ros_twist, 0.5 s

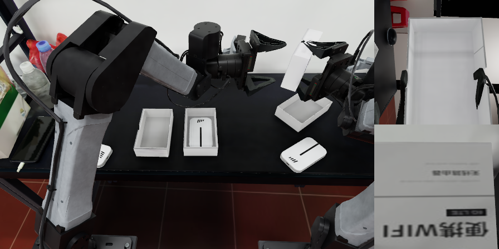R 399 -246 177, 85 52 -3, -6 3 -100, 86. L 398 -183 171, 14 -99 -4, 5 -3 100, 97. Camera -94 -8 519, 65 6 -76, 4 -100 -4

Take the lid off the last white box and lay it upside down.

right_twist: {linear: {x: 0.000, y: -0.001, z: 0.001}, angular: {x: 0.01, y: -0.01, z: -0.01}}
right_gripper: {position: 0.080}
left_twist: {linear: {x: 0.001, y: -0.001, z: -0.004}, angular: {x: 0.01, y: 0.02, z: 0.00}}
left_gripper: {position: 0.098}
